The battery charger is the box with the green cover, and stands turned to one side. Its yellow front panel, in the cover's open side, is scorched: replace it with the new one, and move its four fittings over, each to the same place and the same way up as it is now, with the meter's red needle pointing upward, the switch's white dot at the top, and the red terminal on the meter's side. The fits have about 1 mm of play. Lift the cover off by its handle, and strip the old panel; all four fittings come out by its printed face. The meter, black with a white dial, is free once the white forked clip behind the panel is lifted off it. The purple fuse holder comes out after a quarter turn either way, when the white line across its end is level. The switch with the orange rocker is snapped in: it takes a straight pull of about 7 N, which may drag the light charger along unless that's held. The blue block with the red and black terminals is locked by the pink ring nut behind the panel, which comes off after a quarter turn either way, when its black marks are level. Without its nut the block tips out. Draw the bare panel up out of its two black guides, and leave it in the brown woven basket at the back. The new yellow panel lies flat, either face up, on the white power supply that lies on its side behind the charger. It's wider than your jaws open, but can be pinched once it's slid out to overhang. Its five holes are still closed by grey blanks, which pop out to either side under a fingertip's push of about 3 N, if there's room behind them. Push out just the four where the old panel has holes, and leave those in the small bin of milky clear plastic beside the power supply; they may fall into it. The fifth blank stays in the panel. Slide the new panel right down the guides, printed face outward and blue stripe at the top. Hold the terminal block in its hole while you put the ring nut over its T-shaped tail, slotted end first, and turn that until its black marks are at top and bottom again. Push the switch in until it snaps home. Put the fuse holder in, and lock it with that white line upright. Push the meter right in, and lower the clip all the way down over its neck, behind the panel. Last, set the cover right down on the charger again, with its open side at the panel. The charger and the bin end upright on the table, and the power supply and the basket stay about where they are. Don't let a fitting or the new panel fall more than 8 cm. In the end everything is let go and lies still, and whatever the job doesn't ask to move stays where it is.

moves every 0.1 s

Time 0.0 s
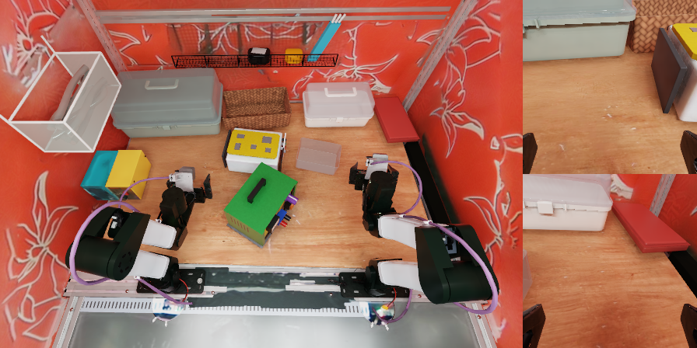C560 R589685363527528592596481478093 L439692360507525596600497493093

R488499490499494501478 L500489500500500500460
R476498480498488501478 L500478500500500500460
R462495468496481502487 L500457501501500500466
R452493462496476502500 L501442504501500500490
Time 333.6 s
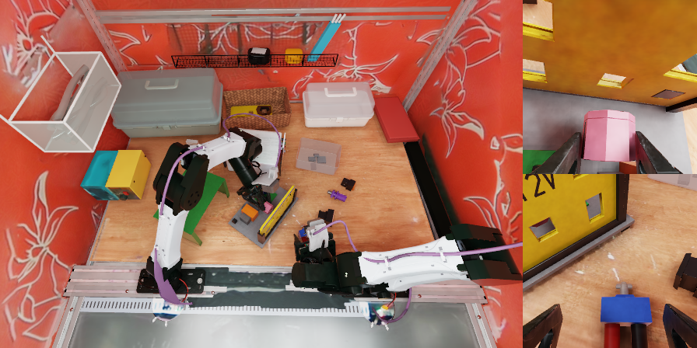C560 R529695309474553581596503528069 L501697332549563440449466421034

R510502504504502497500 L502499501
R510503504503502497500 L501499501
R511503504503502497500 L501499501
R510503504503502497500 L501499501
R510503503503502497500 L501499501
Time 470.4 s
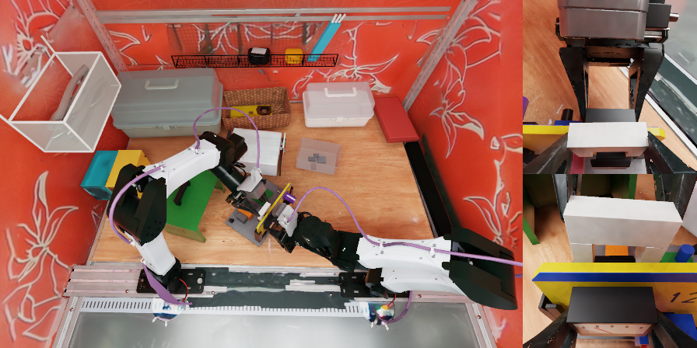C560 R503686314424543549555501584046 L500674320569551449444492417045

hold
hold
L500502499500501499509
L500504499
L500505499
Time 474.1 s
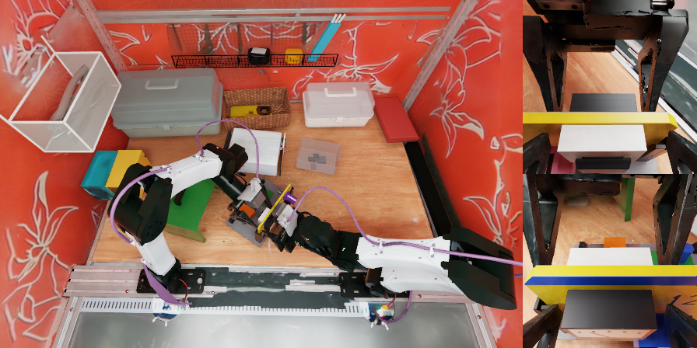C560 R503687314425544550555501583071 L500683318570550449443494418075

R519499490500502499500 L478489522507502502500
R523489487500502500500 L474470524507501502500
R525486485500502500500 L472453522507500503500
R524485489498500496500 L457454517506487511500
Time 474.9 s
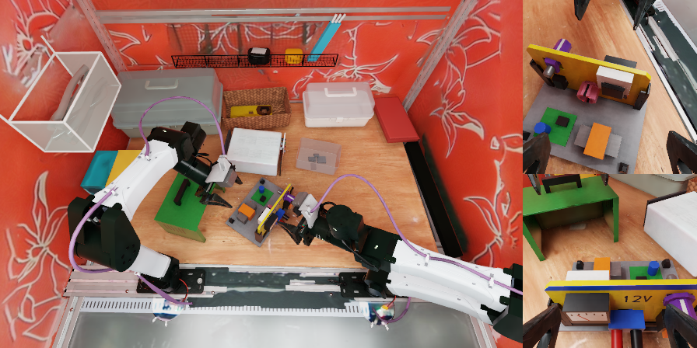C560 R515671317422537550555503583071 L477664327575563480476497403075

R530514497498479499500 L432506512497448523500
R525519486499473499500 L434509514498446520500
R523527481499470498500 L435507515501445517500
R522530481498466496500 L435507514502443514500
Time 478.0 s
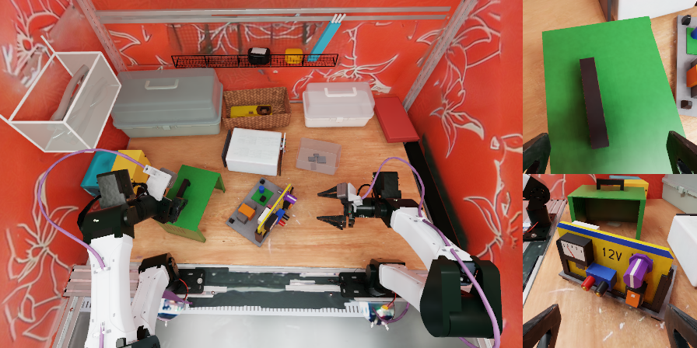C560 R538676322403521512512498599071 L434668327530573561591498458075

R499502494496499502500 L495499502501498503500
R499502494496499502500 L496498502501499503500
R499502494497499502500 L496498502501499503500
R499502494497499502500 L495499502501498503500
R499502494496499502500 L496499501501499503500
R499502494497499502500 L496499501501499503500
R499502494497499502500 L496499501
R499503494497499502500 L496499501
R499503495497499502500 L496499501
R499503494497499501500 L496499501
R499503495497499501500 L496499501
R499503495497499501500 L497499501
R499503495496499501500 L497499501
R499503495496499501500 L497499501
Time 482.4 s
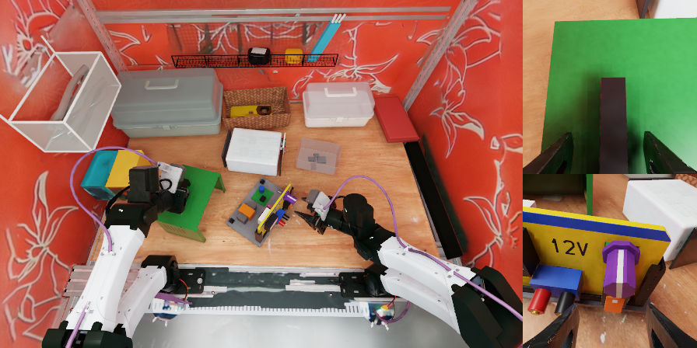C560 R526687327421535550549488586046 L434679337514576563597502475045

R502495505502503502500 L502499501
R501495505502503502500 L502499501
R501495504502503502500 L502499500
R501495504502503502500 L502499500
R501496504502503501500 L502499500
R501496504502503501500 L502499500
R501496504502503501500 L502500500
R501496504502502501500 L502500500
R501496504502502502500 L502499500
R501496504502502501500 L502500500
R501496504502503501500 L502499500
R501496504502503501500 L502500500
R501496504502503501500 L502499500
R497495506503503502500 L502499500
R494495508503503503500
R491494510504503504500
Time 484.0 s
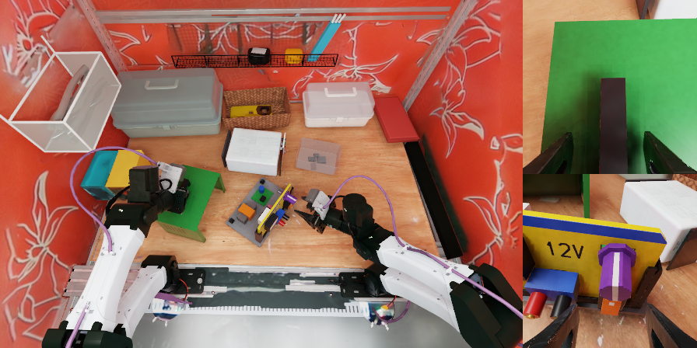C560 R525687328421535551550488586046 L434679337514576564597502475045

R490493511504504505500
R490489512506504506500
R490487513507505507500
R491487513507505507500
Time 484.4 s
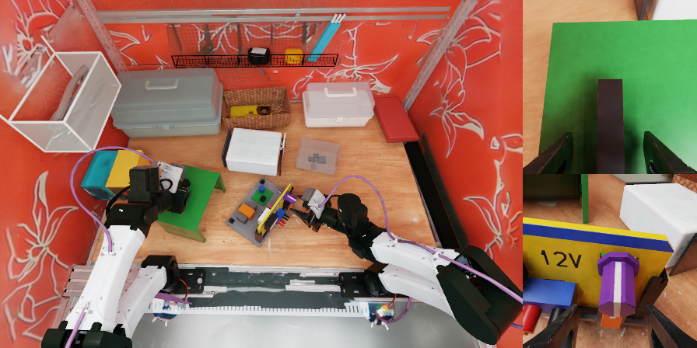C560 R522687330421532552551488585046 L434678337515576564597502475045

R491486513507505507500
R494487510506505506500
R496487508505504505500
R498488507504504504500
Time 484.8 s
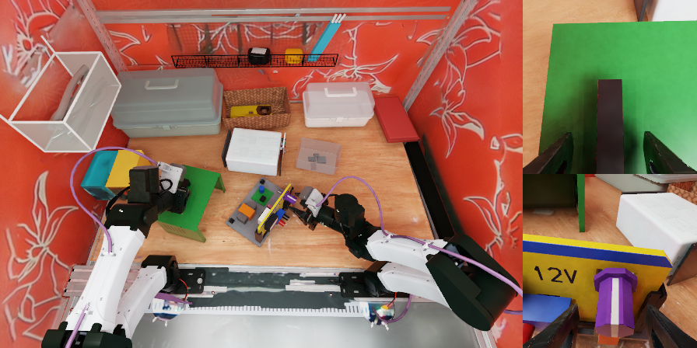C560 R520686332421528554553487584046 L434678337515575564597502475045

R500491506503503504500
R500493505503503503500
R500493504502503503500
R499494503502502502500
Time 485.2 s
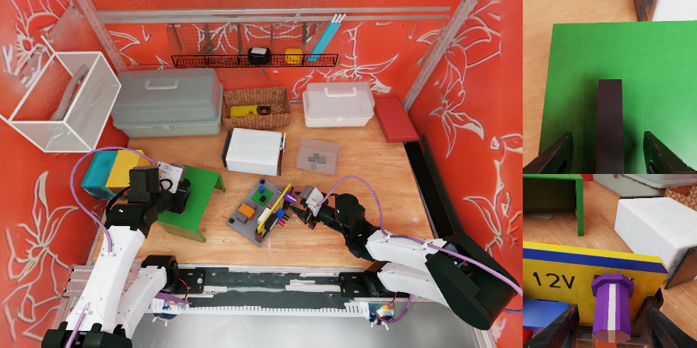C560 R520685332421527555553487584046 L434678337515575564597502475045

R500495503502503502500
R500495504502503502500
R500495504502503502500
R500495503502503502500
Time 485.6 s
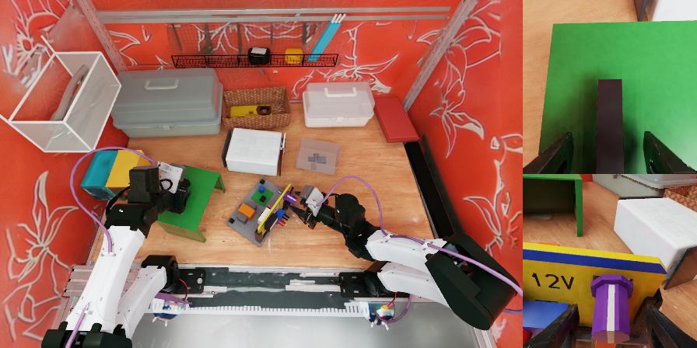C560 R520685332421527555554487583046 L434678337515575564597502475045

R500496503502502502500
R500496503501502502500
R500496503501502502500
R500496503
R500496502501502501500
R500496503501502501500
R500497502501502501500
R500497503501502501500
R500496502
R500496503501502501500
R500497502501502501500
R500497503501502501460
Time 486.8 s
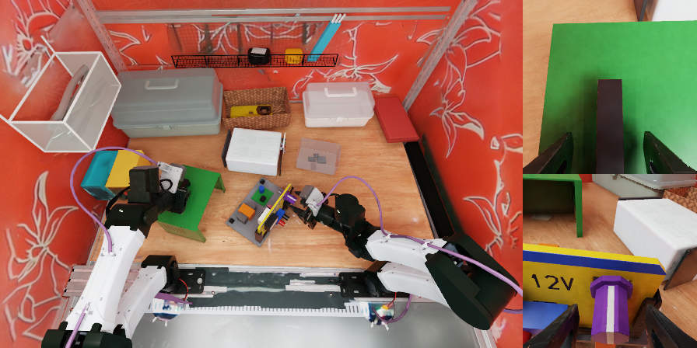C560 R520685332421526555554487583037 L434678337515575564597502475045

R500496503501502501460
R500496503501502501470
R500496502501502501479
R500497502501502501479
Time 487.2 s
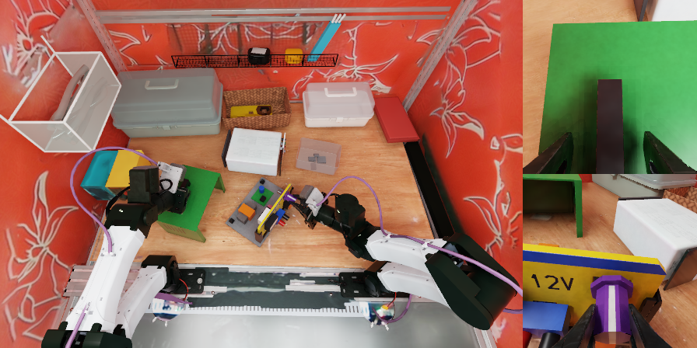C560 R520685332421526555554487583021 L434678337515575564597502475045

R500496503501502501479
R500497503498503504490
R500497503495504506490
R500496502493505508490
R500496502491506509490
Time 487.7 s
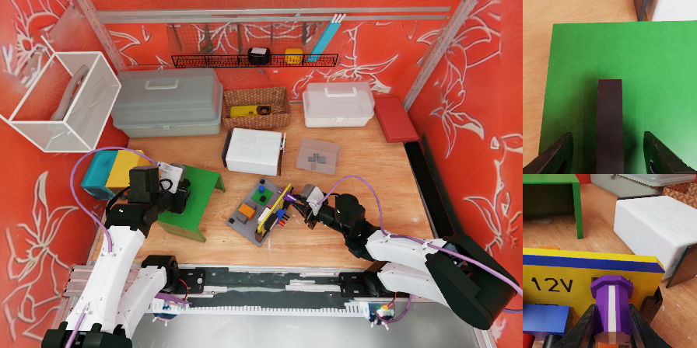C560 R520685332421526555556493583021 L434678337515575564597502475045

R500496502493505507490
R500496503496504505490
R500497503499503503490
R500496503500503503490
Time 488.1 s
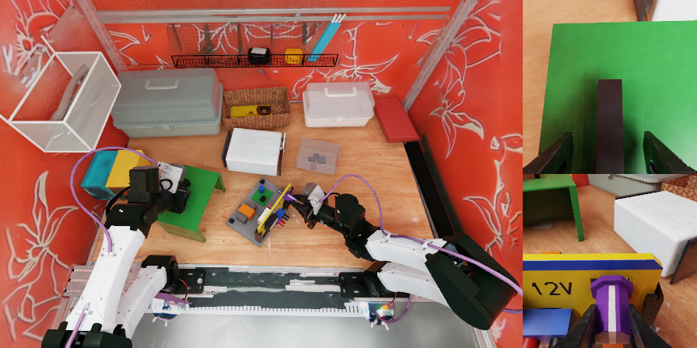C560 R520685332421526555557499582021 L434678337515575564597502475045

R500496503500503502490
R500496503501502502490
R500496503501502502490
R500496503501502502490
R500496502
R500496502
R500496503501502501490
R500496503501502501490
R500496503501502501490
R500496502501502501525
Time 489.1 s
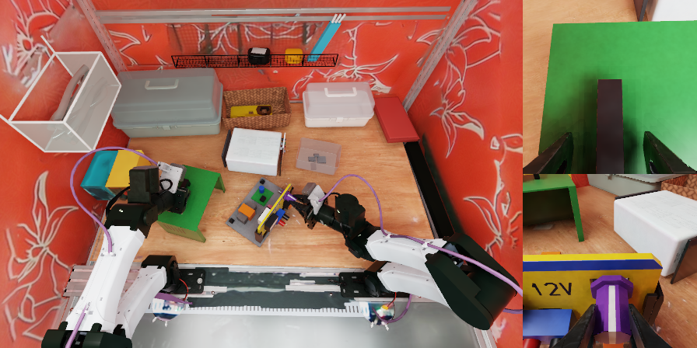C560 R520685332421526555557500582022 L434678337515575564597502475045

R500496502501502501525
R500496502501502501523
R500497503
R500496503
R500496503
R500496503
R500496503
R500496503
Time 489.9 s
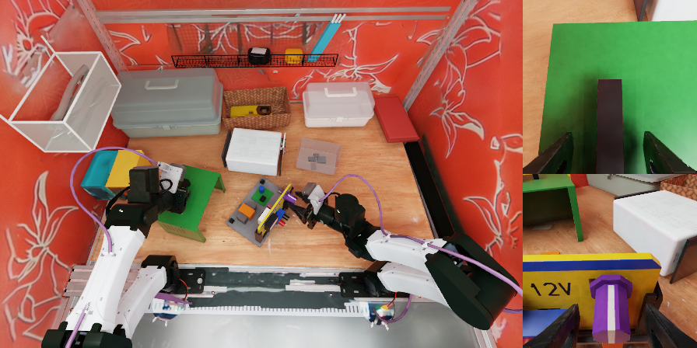C560 R520685333421526556558500581045 L434678337515575564597502475045

R500496502
R499496502
R499496501
R499496501
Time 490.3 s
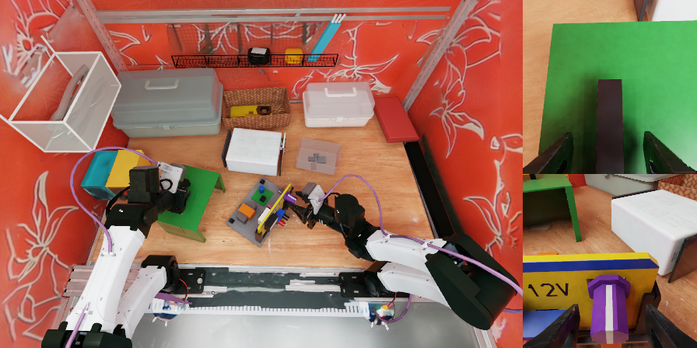C560 R520685333422526557559500581045 L434678337515575564597502475045

R499496501
R499496501
R499496501
R499496501
R499496501
R499496501
R499497501 L500500500500500500460
R499497501 L500500500500500500460
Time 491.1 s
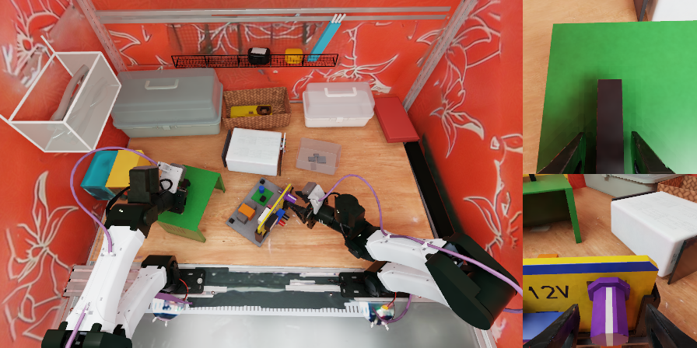C560 R520685333422525557559500581045 L435678337515575564597502475021

L500501500500500500471
L499500501500500500487
L499500500500500500487
L499500500500500500487
R505499495500499499500 L499491501
R510498489499498498500 L499481502499501500490
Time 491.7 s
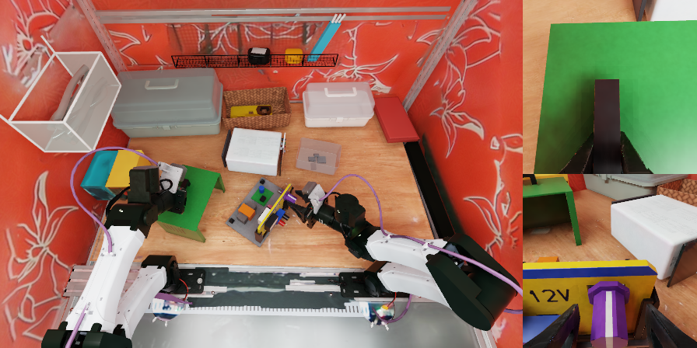C560 R520683333422524557559499581045 L435678337515576564597502475014

R513495487498497497500 L499466502
R516499486496497495500 L500450502
R518512484492495491500 L500435505503502500490
R519520482491493489500 L500426506506501500490
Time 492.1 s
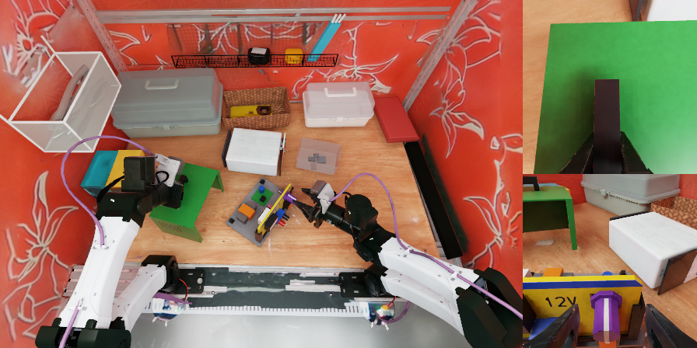C560 R525676331421520558559498581045 L435668337515579560597501474014

R521522476491485488500 L500421504505501500490
R523523470492479489500 L500420502504501500490
R522517463494473494500 L507425504
R518510455496467500500 L515429507501502501490
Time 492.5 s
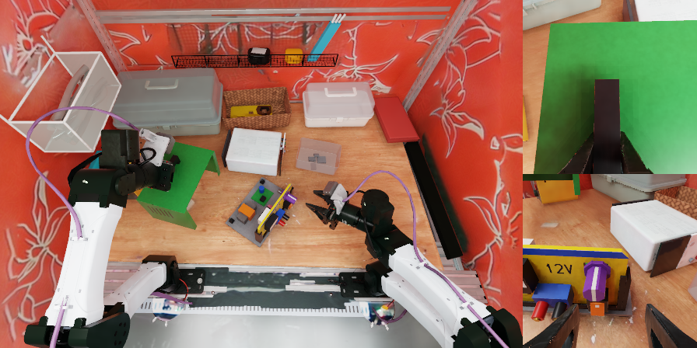C560 R534677328418526551552496585045 L436646339516577562596502473014

R512502451498467506500 L535446513501506501490
R508494451500469510500 L551460519502507500490
R500494458500475510500 L560477516503507499490
R496496467499481508500 L562483514503505499490
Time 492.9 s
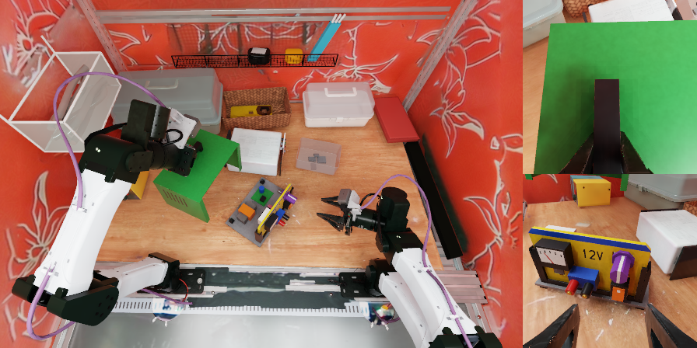C560 R539675320409521535535495594045 L454639342525580555590502457014

R494503477495487505500 L561482510506503498490
R496508485492492502500 L562477509509502496490
R498509490492495501500 L563476504510501494490
R498509491493496501500 L563475502511501493490
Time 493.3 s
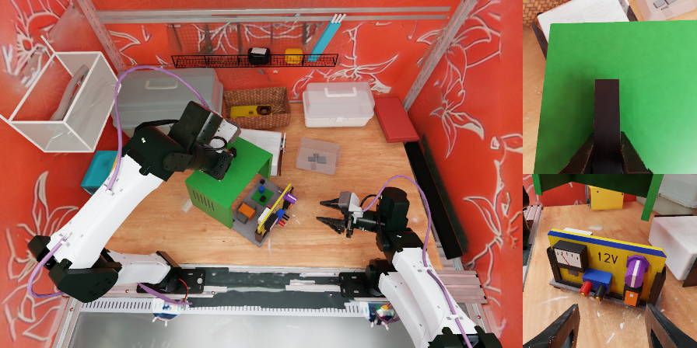C560 R538674318407520530530496595045 L476641340529582549584502446014

R498507491494496502500 L555480501511499493490
R498507490494496502500 L545487502510498493490
R498507491494496502500 L526489505510495493490
R498507490495496502500 L512491509510494492490
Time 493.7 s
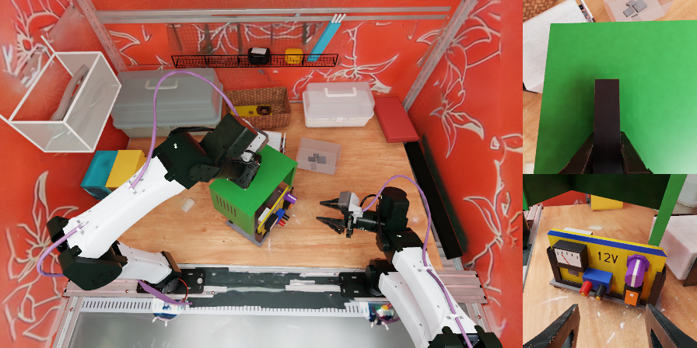C560 R538675318407520530530496595045 L490643336533581549581502441014

R498507490495496502500 L504498511509493493490
R498507491495496502500 L500502511508494494490
R498507490495496502500 L498496510508495495490
R498507490495496502500 L498491508507496496490
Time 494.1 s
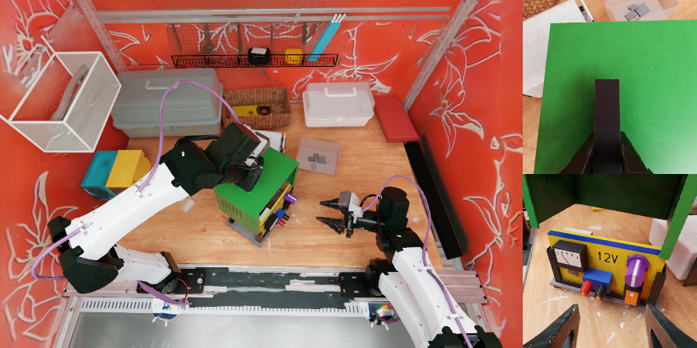C560 R538675318407520530530496595045 L491647337534579551582501443014

R498507491495496502500 L498487505505497496490
R498507491494496502500 L498486503505497496490
R498507491495496502500 L498485503505498496490
R498507491495496502500 L498485503505498496490
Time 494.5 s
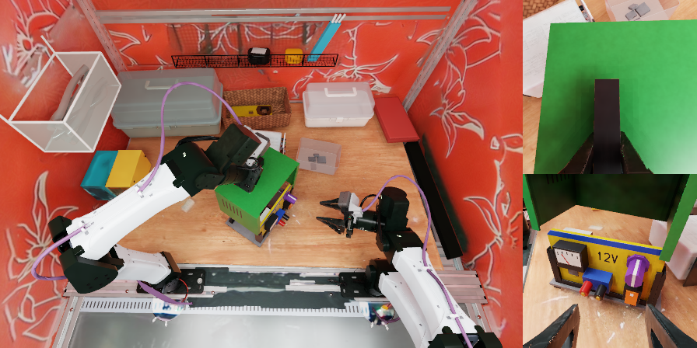C560 R538675318407520530530496595045 L491648337534579551583501444014

R498507491495496502500 L497484503505498496490
R499507491495496502500 L497484503505498496490
R499507491495496502500 L497484503505498496490
R499507491495497501500 L498484503505498496490
R499507492495497501500 L498484503505498496490
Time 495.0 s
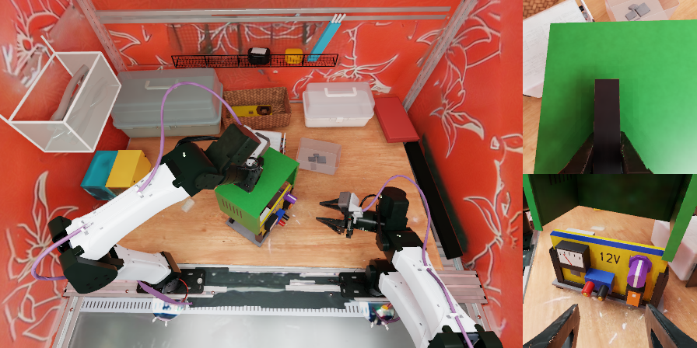C560 R538675318406519529529497596045 L491647337534578552583501444014

R499507492495498501500 L498485503505498496490
R499506492495498501500 L498486503504498496490
R499506492495498501500 L498487504504498497490
R499507493495498501500 L499487504504498497490
R499507493495498501500 L499487504504498497490
R499507493495498501500 L499487504504498497490
R499507493495498501500 L499487504504498497490
R499507493495498501500 L499487504504498497490
R499507493495498501500 L499488504504498497490
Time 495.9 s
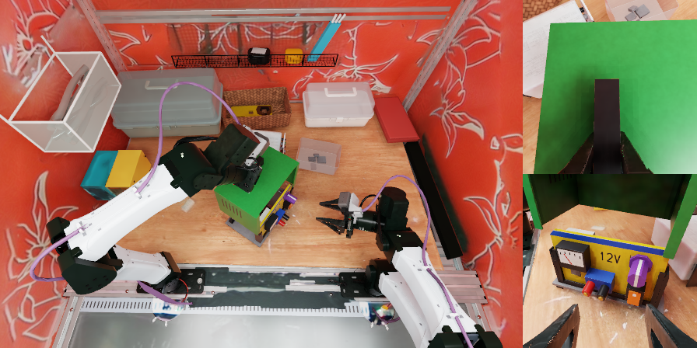C560 R538675318406519529529497596045 L491647337535578552583501444014

R499507493495498501500 L499488504504498497490
R499507493495498501500 L499489503504498497490
R499507493495498501500 L500491503503498497490
R500506494496498501500 L501492503503499498490
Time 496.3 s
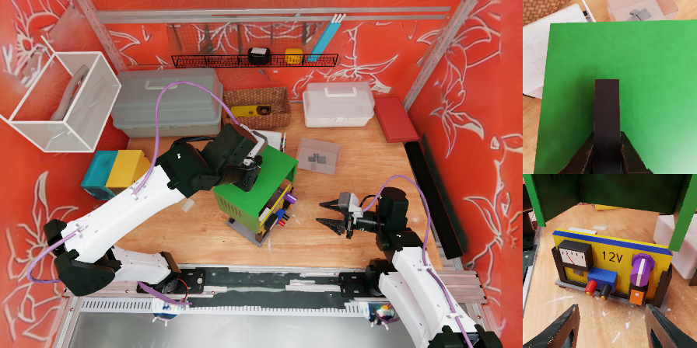C560 R538675317406519527528499596045 L490645337535577553583501444014

R500506495497498501500 L502493503502499498490
R500505496 L502494503502499498490
R500504498 L502493503502499498490
R501504499 L502494503502499498490
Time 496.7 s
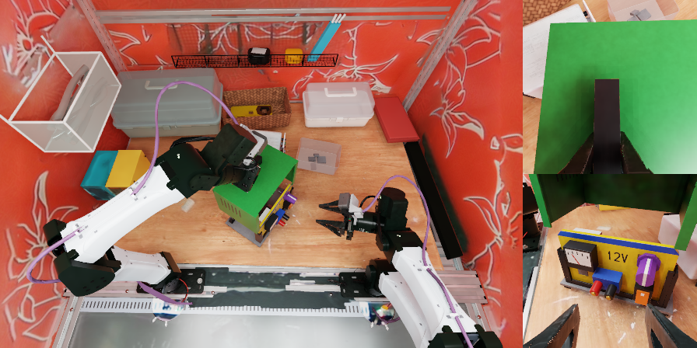C560 R537675316405519526526500597045 L490645337535577554583501445014

R501504499 L502494503502499498490
R501504499 L502494503502499498490
R501504499 L502493503502499498490
R501504500 L502493503502499498490
R501504500 L502494503502499498490
R501504500 L502494503502499498490
R501504500 L502494503
R501504500 L502494503
R501504500 L506498502503500499490
R501504500 L509502500504500499490
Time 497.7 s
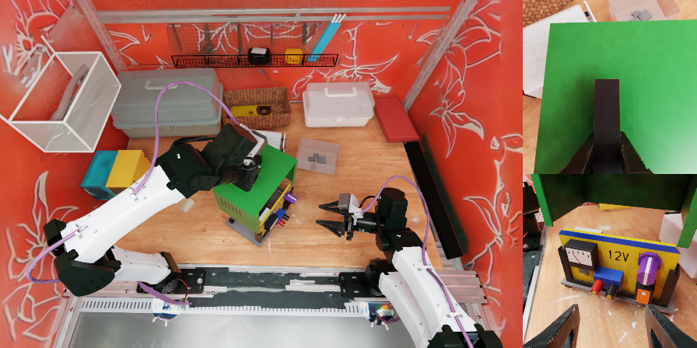C560 R537676316405519525526501597045 L490645337535576554583501445014

R501503500 L509507500503500499490
L506512501
L501517502
L499517502
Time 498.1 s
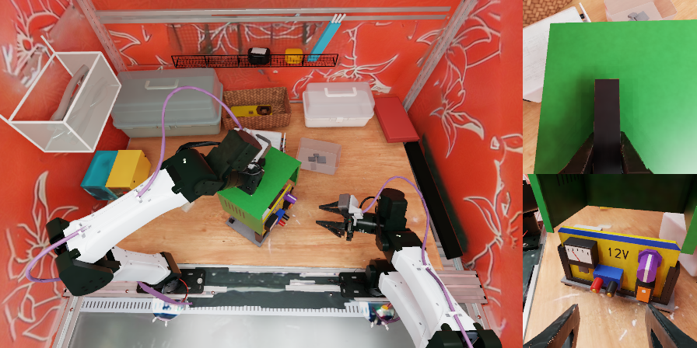C560 R538676316405519526526501596045 L492648336535576555583502444014

L500515502
L500514502
L501510503
L501507502
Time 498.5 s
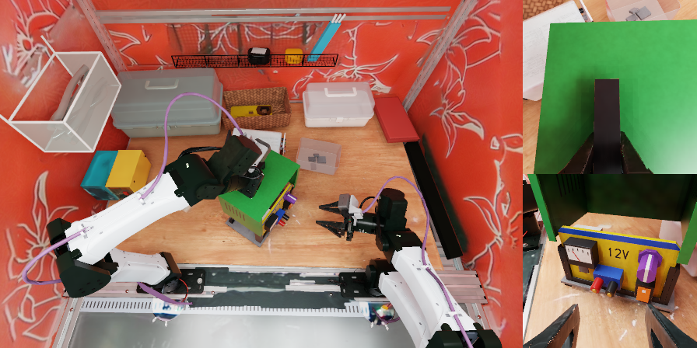C560 R538676316405519526526501596045 L492651336535576555583502445014

L501504502
L500503502
L500504501
L499504501
L499504501
L499504501
L499504501
L499504501
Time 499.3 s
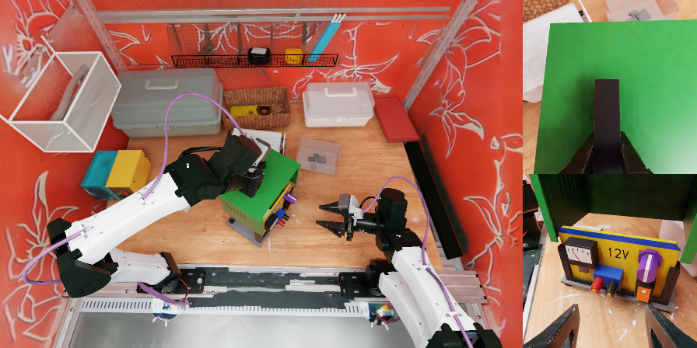C560 R538676316405519526526501596045 L493651337536575556583501445014

L499504501
L499503501
hold
hold
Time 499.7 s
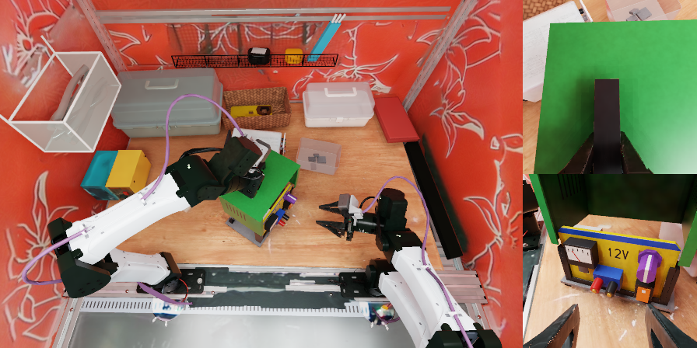C560 R538676316405519526526501596045 L492652337535575556583502445014

hold
hold
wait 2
L499504499
L499506498499500502490
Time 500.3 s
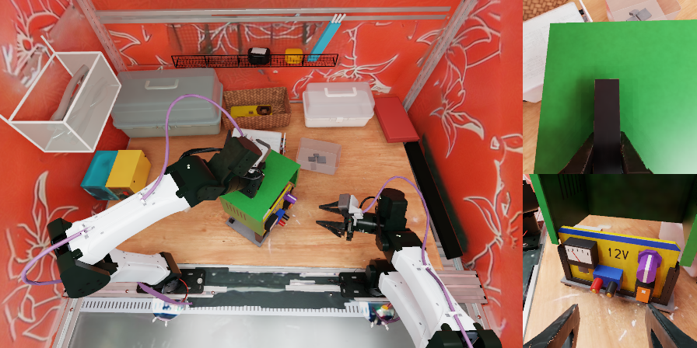C560 R538676316405519526526501597045 L492652337535575556583502445014

L499505498
L499503499
L499502500
L500502499
L500502499
L500503499
L500503499
L500502499
L500502499
L500502499
L500502499
L500502499
L500503499
L500504499
L500505499
L500509499
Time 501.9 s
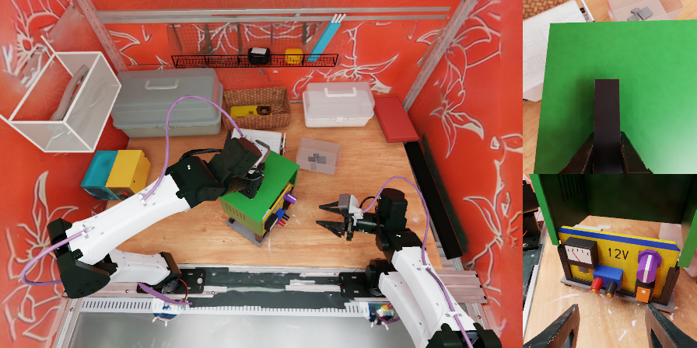C560 R538676316405519526526501597045 L492653337535575556584502445014

L501512499
L501515499
L502513500
L501514500
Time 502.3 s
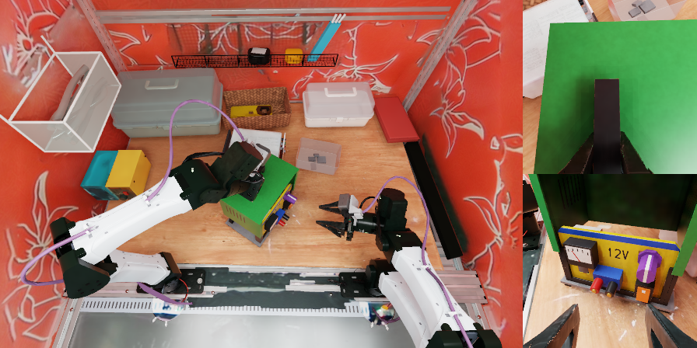C560 R538676316405519526526501597045 L492657337534576555584502445014

L501512500
L501511500
L501511500
L501506500
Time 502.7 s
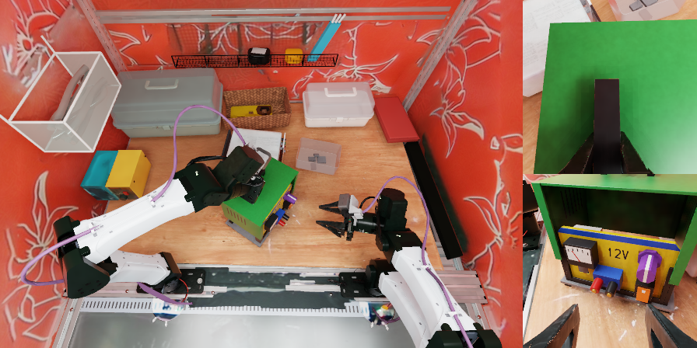C560 R538676316405519526526501597045 L492661337533577555584503445014

L500502499
hold
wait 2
L500507500
L501516500
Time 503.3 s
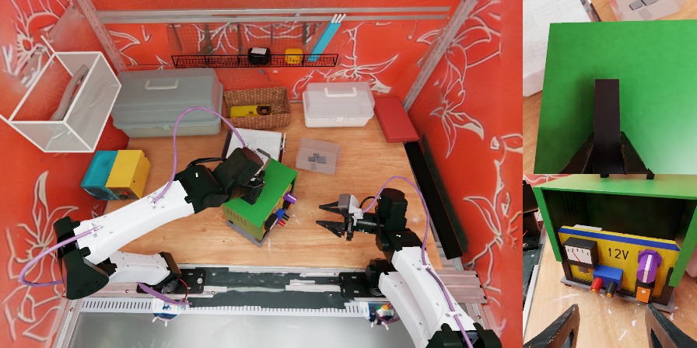C560 R538676316405519526526501597045 L492662337534576555584502445014

L501523500
L502526501
L502523501
L502519501
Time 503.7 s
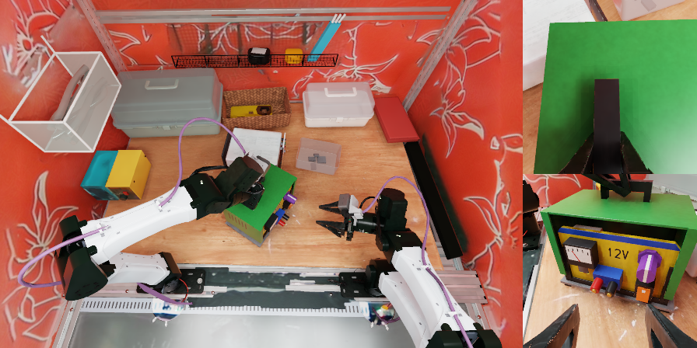C560 R538676316405519526526501597045 L492670336534576555584502446014

L502516501
L502515501
L502510501
L502507501
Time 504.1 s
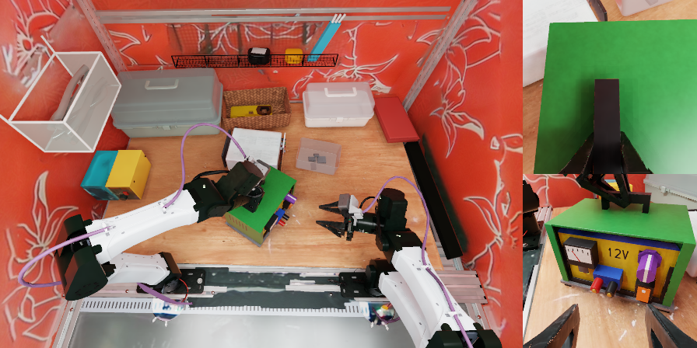C560 R538676316405519526526501597045 L492674337534576556584503445014

L502504501
L502503501
L502503501
L502503501
L502503501
L502502501
L501502500
L501502500
L501502500
L501502500
L501502500
L501502500
L501502500
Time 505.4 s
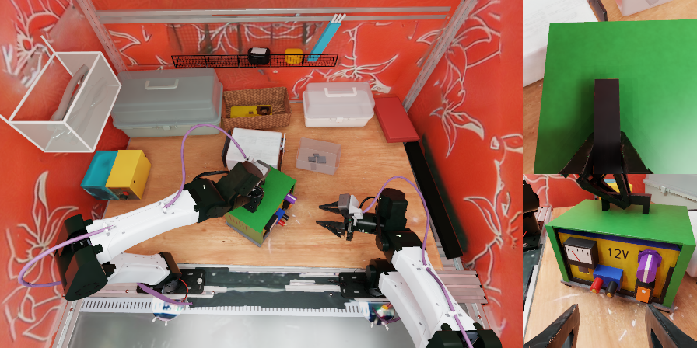C560 R538676316405519526526501597045 L492674337534576556584503445014

L501502500499500500532
L501502500499500500532
L501502500499500500528
L497506497498500502500
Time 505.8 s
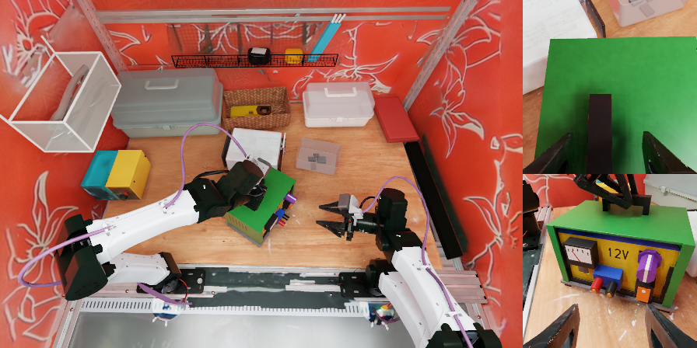C560 R538676316405519526526501597045 L494672338537573558584501446044

L495508496497501504500
L494509495496500504500
L490498488496501505500
L486487481496501505500
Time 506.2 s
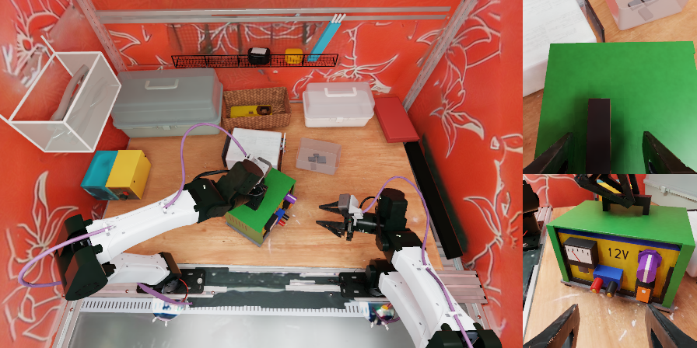C560 R538676316405519526526501597045 L494672338537572558584501445044

L482475476496501505500
L480464474496500504500
L482467481495499506500
L483478485493499509500
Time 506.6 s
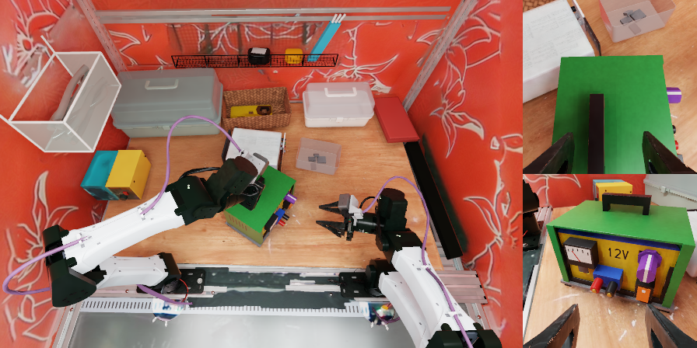C560 R538676316405519526526501597045 L493658334541569559583499444044

L485496489492499511500
L486509490492499511500
L486516490493499510500
L486515491494500508500
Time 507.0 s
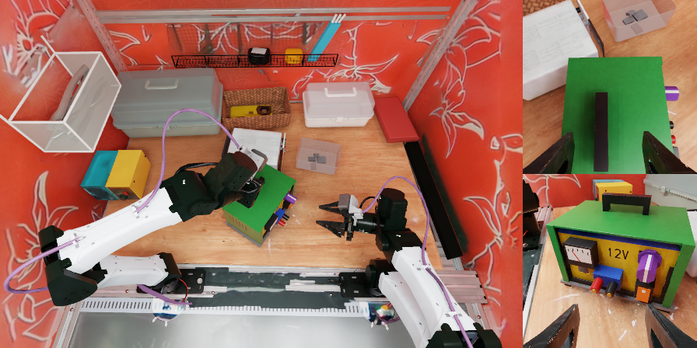C560 R538676316405519526526501597045 L491655333539571559584500445044

L488513492495500507500
L489512492495500506500
L489513492495500506500
L489513492495500506500
L489513492495500506500
L489513492495500506500
L489513492495500507500
L489513492495500506500
L490511493496500506500
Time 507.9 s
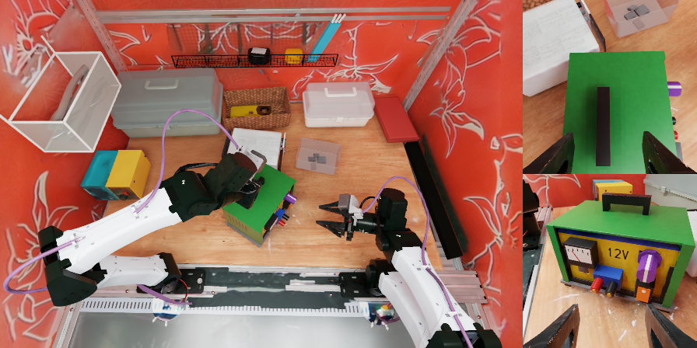C560 R538676316405519526526501597045 L490656332537572558584501445044

L492510494496500505500
L493509494496500504500
L494508495497500504500
L494508495497500504500
L494508495497500504500
L494508495497500504500
L494508495497500504500
